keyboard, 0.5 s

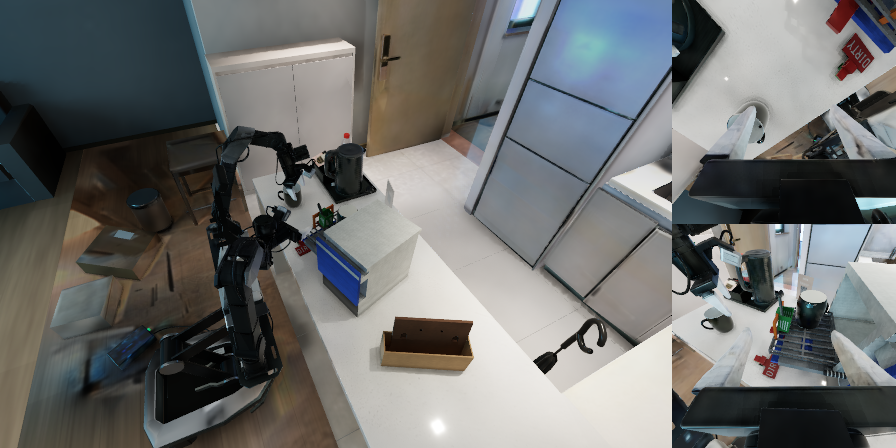R -135 803 827, 58 18 79, 80 0 -59, 101. L -167 874 1099, 25 97 -6, -27 1 -96, 101. Camera 1055, 0 70 71, 100 0 0

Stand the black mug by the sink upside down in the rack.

L> a17 f16 w51 k1 q3
